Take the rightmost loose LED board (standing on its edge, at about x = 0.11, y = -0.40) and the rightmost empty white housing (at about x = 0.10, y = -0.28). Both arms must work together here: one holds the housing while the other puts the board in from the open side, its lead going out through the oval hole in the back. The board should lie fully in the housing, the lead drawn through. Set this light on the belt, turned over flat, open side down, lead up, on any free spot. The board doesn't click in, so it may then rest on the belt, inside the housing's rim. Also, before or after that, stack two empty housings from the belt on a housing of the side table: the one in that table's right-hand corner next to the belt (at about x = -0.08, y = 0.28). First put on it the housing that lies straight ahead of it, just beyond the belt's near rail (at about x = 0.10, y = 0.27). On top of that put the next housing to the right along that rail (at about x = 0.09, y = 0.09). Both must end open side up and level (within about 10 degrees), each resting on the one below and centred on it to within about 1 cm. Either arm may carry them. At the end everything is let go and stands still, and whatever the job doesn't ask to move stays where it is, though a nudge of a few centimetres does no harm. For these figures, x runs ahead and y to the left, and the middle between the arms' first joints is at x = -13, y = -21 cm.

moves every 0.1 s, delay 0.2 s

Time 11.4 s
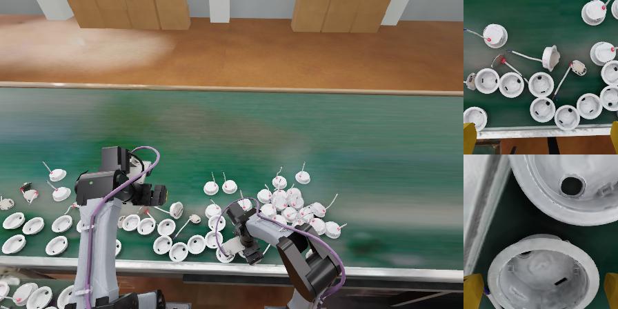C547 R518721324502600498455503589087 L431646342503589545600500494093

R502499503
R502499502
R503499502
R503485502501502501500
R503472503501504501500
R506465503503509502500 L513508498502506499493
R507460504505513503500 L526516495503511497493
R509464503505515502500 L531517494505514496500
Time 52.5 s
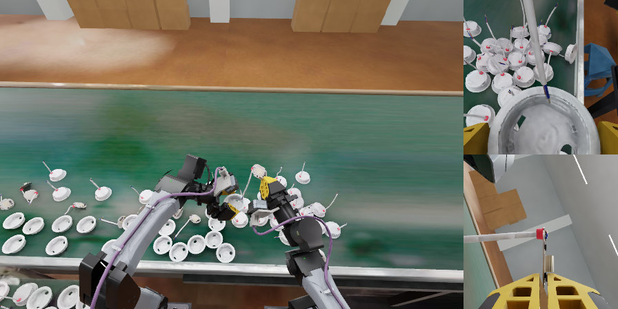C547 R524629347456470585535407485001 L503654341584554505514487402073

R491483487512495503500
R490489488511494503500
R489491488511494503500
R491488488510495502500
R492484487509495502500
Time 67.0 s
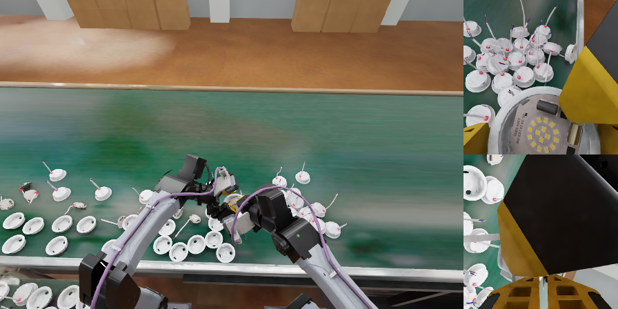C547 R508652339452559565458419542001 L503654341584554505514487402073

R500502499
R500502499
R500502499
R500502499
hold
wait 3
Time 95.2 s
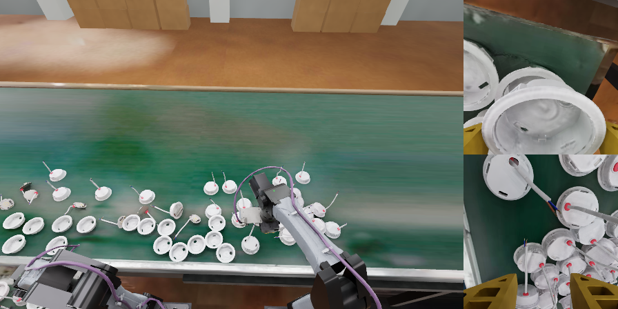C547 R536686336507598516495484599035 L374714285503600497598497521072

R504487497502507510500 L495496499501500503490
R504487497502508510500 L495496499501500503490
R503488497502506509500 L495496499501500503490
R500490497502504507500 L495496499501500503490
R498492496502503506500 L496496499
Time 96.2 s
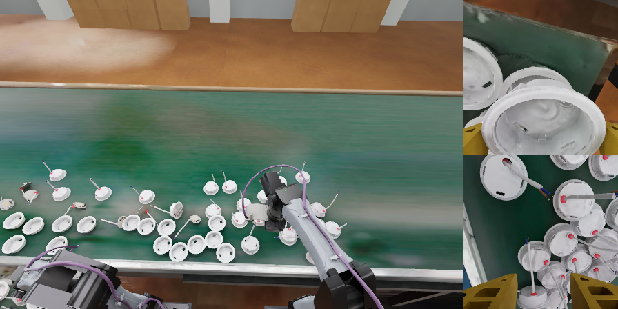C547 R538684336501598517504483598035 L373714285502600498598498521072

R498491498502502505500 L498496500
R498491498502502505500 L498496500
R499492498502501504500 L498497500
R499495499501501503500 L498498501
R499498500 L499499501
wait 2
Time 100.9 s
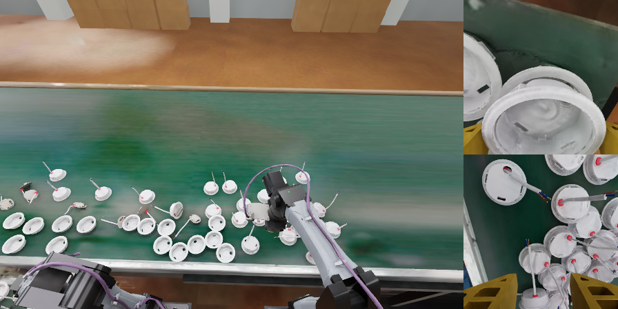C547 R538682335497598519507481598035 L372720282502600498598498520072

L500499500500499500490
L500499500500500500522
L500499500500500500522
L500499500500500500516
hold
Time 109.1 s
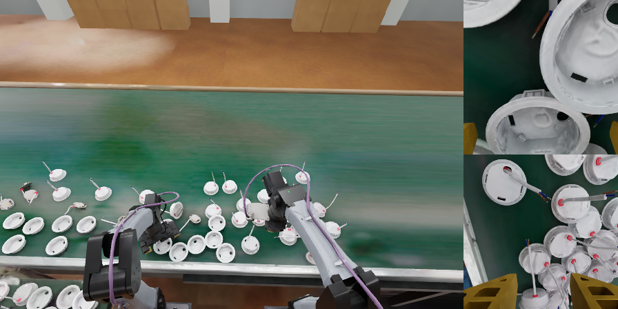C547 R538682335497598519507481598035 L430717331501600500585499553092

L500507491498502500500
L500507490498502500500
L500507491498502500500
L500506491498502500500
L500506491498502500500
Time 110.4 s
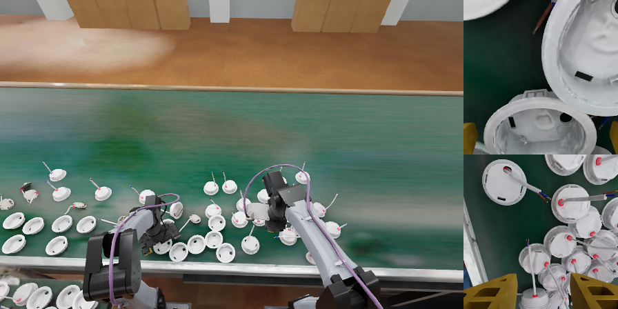C547 R538682335497598519507481598035 L430718330501600500585499553092

L499502496
L499502496
L499502496
L499502496
L499501497
L499501498
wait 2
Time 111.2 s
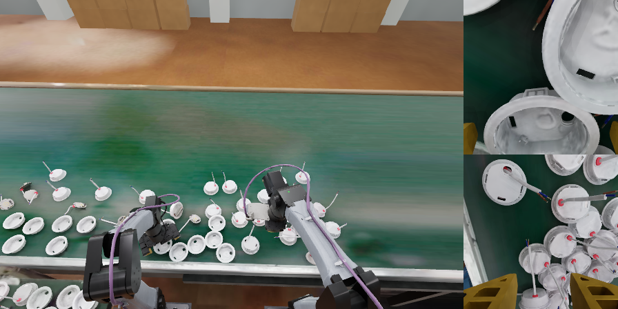C547 R538682335497598519507481598035 L430719330501600499586500552092

L500500499500500501468
L500500499500500501468
L499500499500500501482
L499499500500499500488
L499499500500499500488
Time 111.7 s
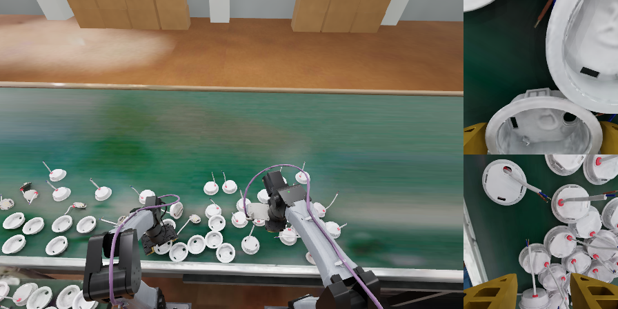C547 R538682335497598519507481598035 L430719329501600499586500551073

L499499500500500500488
L497495497
L495491495
L491481491
L486472487
L476464479
L468461474
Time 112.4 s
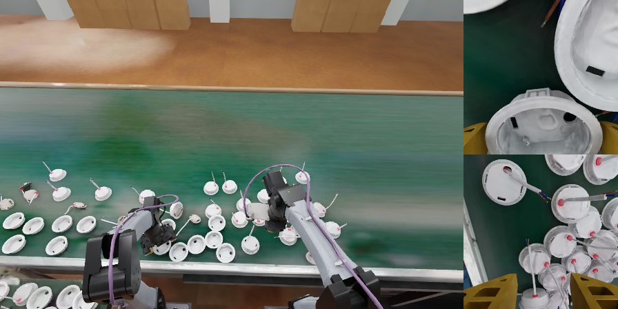C547 R538682335497598519507481598035 L428717327501600498586500551073

L463465473
L464472472
L467478473499504500490
L468481473499505500490
L466481475501505501490
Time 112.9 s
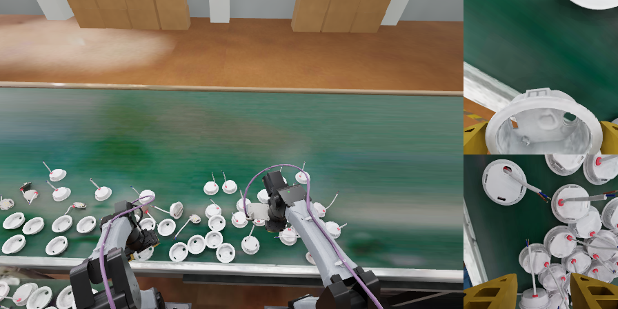C547 R538682335497598519507481598035 L414708317501600498583500555073

L465481477501505501490
L464482477501505501490
L464483477501506501490
L465486476501506501490
L466489475500505500490
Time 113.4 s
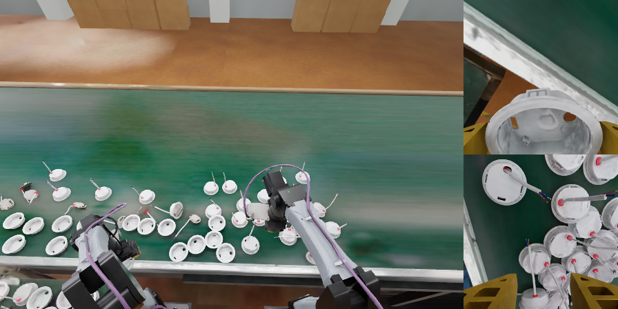C547 R538682335497598519507481598035 L399705307501600499583500555073

L466491474500505500490
L465491475500505500490
L465493474500505500490
L467494476500505500490
L471496479500505500490
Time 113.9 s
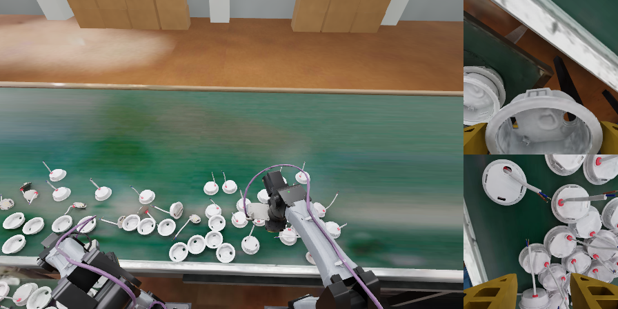C547 R538682335497598519507481598035 L385704296501600499584500555073

L476495484501504501490
L480497488501504502490
L482498490501503502490
L483499491501502503490
L482498493502501504490
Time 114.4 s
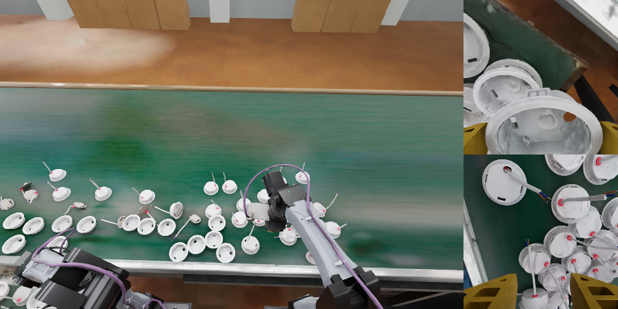C547 R538682335497598519507481598035 L378706289504600498585498552073

L482497494502501504490
L483497495502501504490
L485496497502500503490
L485497498502500504490
L486498498502500504490
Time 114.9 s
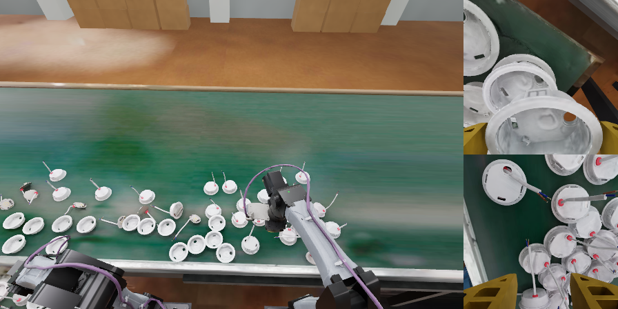C547 R538682335497598519507481598035 L376708285505600498586497551073

L487498499502500504490
L489497500501499503490
L491497501501499503490
L492496501501499503490
L492496501501499503490
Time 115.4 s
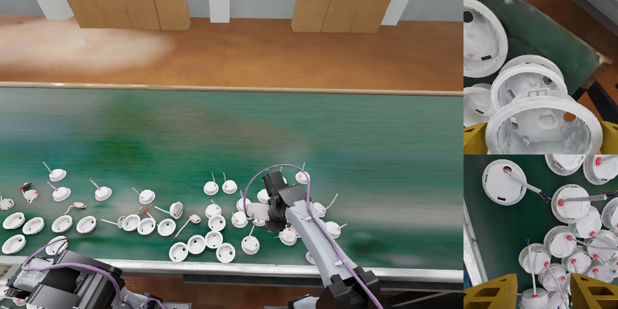C547 R538682335497598519507481598035 L374709284503600498586498551073

L492496501
L493496501
L493496501
L493496501
L493496501
L493496501
L493496501
L493496501
L494496501
L495497500
L496497500
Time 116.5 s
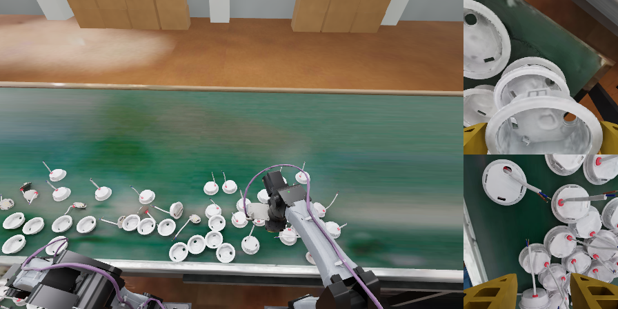C547 R538682335497598519507481598035 L373708285502600498586499551073

L496497500
L496497500
L497497500
L497498500
L498498500
L498498500
L498498500
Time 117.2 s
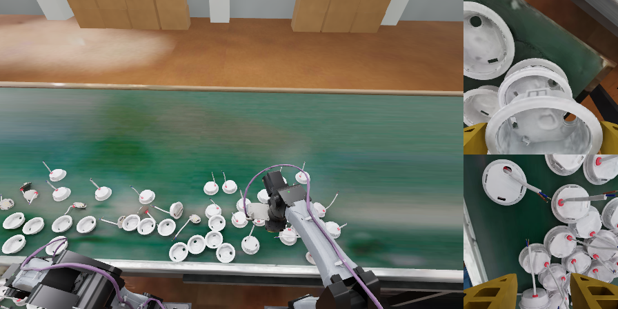C547 R538682335497598519507481598035 L373708285501600499586500551073

L498498500
L498498500
L498498500
L498499500
L499499501
L500500501
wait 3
L499505498
L498508496
L498511495
L499510496
L501511497
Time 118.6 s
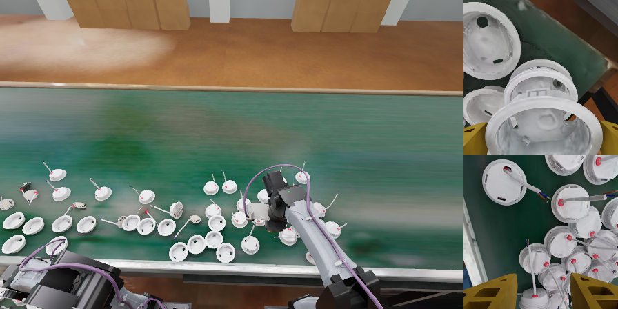C547 R538682335497598519507481598035 L371709284500600499585500553073

L503513497
L505514497
L507515498
L507514498500502497490
L507511498
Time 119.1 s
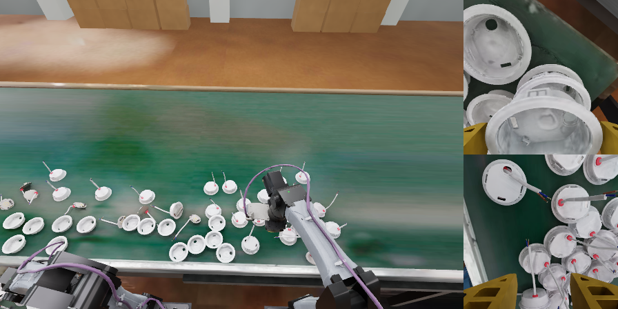C547 R538682335497598519507481598035 L370711283499600499585501553073

L507509498
L508508498
L508507499
L509507499
L509507498
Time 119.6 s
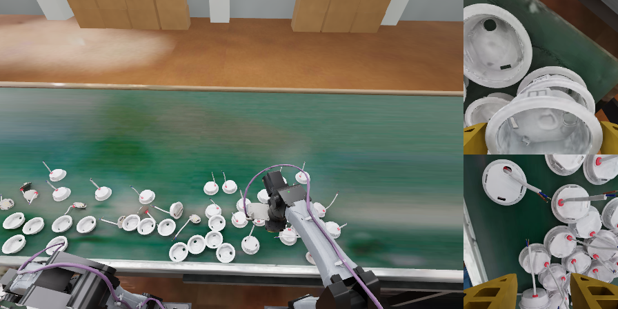C547 R538682335497598519507481598035 L369712283499600499585501552073

L509507498
L509507498
L509507498
L509507499
L508506499
L504504499
L503503500
L502502500
L503502500
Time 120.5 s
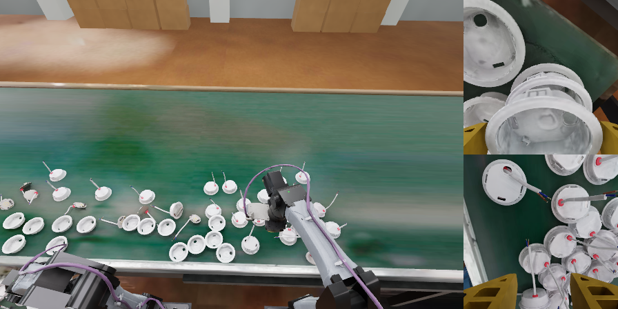C547 R538682335497598519507481598035 L371713283501600499586500551073

L503502500
L503502500
L503503500
L503502500
L503502500
L502502500
L502502500
L502502500
L502502500
L502502500
L503493504
L504483507
L504475510
L505467513
L503467512
L504471509
L505482503
L505489500
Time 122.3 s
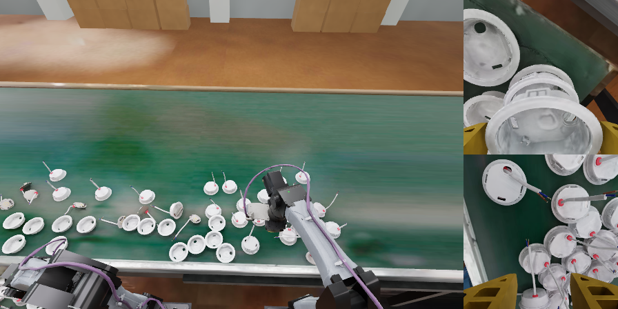C547 R538682335497598519507481598035 L371708285501600499587500550073

L503491500
L502493499
L503496499
L503497498
L503498498
L501498498
L499497499
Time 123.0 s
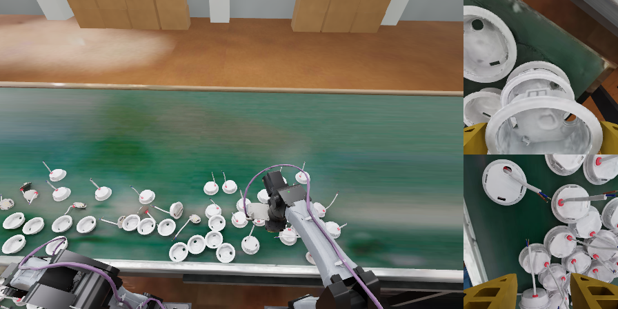C547 R538682335497598519507481598035 L372709285503600498586498551073

L499496499
L499496500
L499496500
L499496500
L499496500
L499496500
L499495500
L499495500
L499496500
L499496500
L499496500
L499495500
L499496500
L499496500
L499496500
L499496500
L499496500
L499496500
L499496500
L500498500
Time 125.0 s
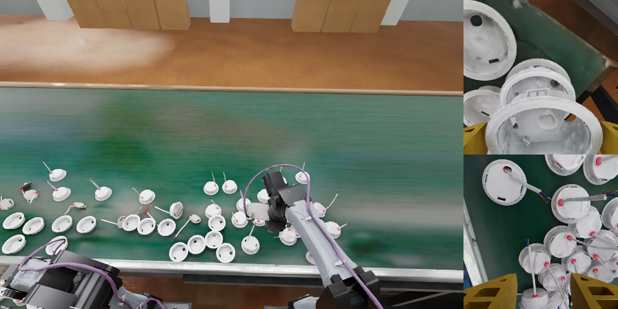C547 R538682335497598519507481598035 L372708284502600498586499551073

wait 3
L500504499
L499508497
L498510497
L497509497
L497510499
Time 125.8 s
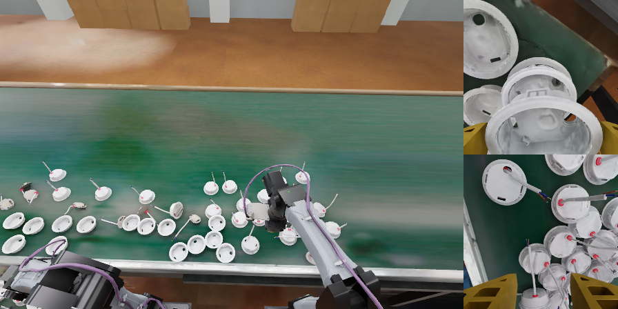C547 R538682335497598519507481598035 L372709283501600499586500552073

L497512499
L498513500
L499513500
L500514500
L500512500
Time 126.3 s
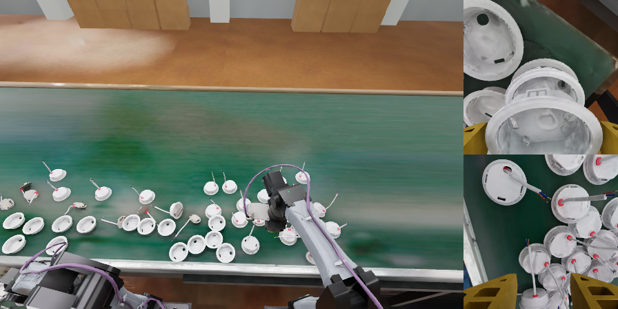C547 R538682335497598519507481598035 L371710283499600499586501551073

L500510500
L500509500
L501508500
L501508500
L501508500
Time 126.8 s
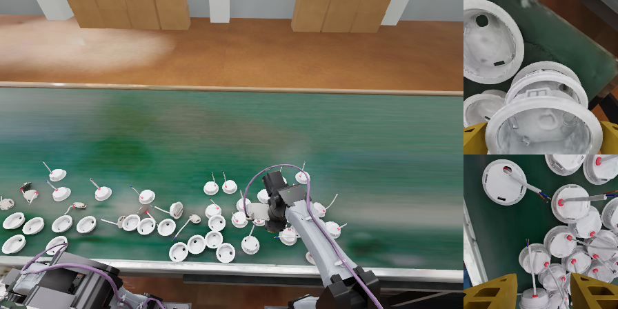C547 R538682335497598519507481598035 L371711283499600499586502551073

L501508500
L501508500
L501508500
L502508500
L501507500
L500504500
L500502500
L501502500
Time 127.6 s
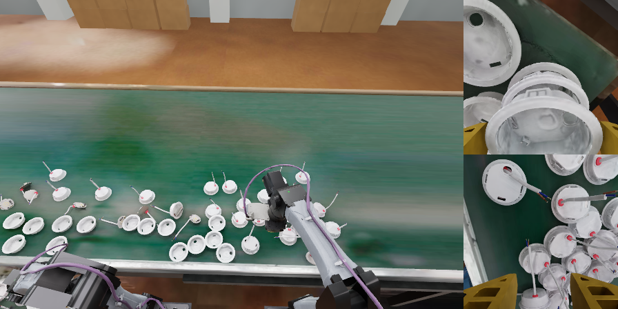C547 R538682335497598519507481598035 L371713283500600499586500551073

L501502500
L501502500
L501502500
L501502500
L501502500
L501502500
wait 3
L502505500500500498490
L504509500499500496490
L503508500499500497490
L503506500
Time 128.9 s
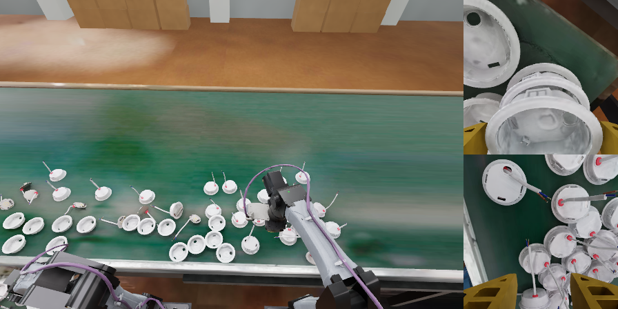C547 R538682335497598519507481598035 L372714283502600498586499551072

L502503500
L501501500500500500490
L502501500500500499521
L501501500500500499521
L501501500500500499516
hold
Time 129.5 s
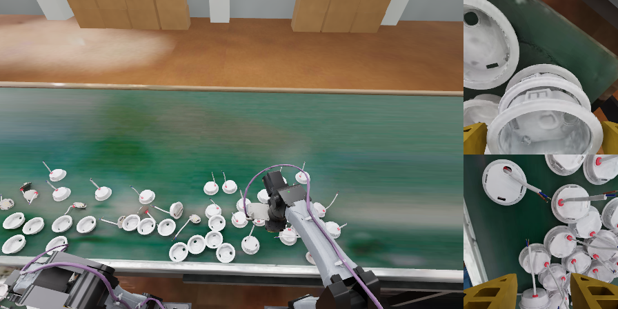C547 R538682335497598519507481598035 L372715283502600498586499551092

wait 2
L501488500
L501476500
L502462505
L502450509
L507444520500500502500
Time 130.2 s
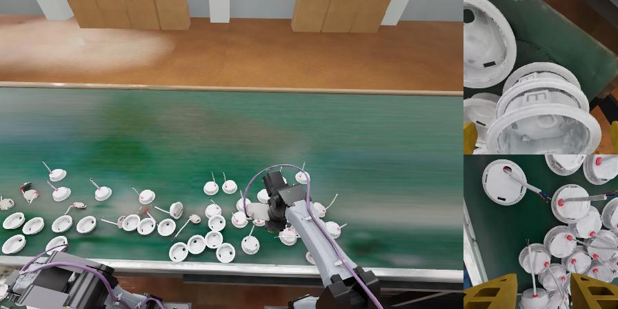C547 R538682335497598519507481598035 L372713283504600498586498551092

L515444529
L522450538
L524454539500497499500
L521464530500495499500
L518470522500495499500
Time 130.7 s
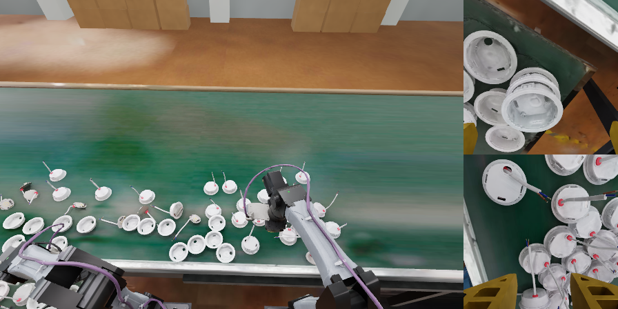C547 R538682335497598519507481598035 L373696294500600499588500548092

L513478510500494500500
L510482505500496500500
L507485503500497501500
L506485503
L504485503
